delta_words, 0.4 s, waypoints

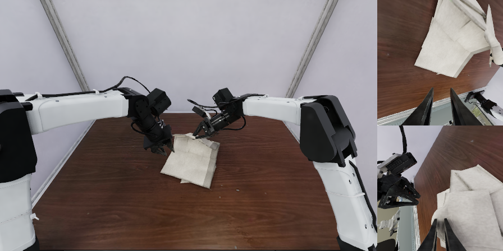R 26 445 470, -82 55 -15, 34 69 64, 11. L -73 448 394, 39 92 2, 90 -39 19, 30. Camera 575, 0 63 77, 100 0 0

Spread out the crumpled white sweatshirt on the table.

R close 11 L right 44 down 30 near 32 tipnear 14 ccw 30 tipleft 14 close 1
